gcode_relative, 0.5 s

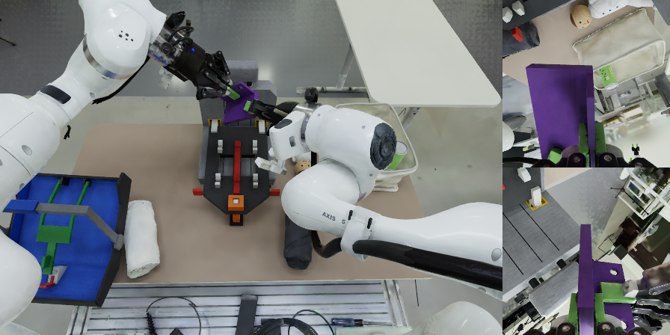R 504 -26 383, 67 57 -47, -18 75 64, 13. L 555 20 387, -1 -71 -71, 92 -28 27, 6. Camera 0 2 897, 55 -3 -83, -2 -100 3

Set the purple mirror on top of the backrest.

T1 G91 G1 X0.3 Y0.3 Z-0.3 A0.0 B0.0 C0.0 S0.0
T2 G91 G1 X-0.5 Y2.9 Z2.0 A0.0 B0.0 C0.0 S29.7
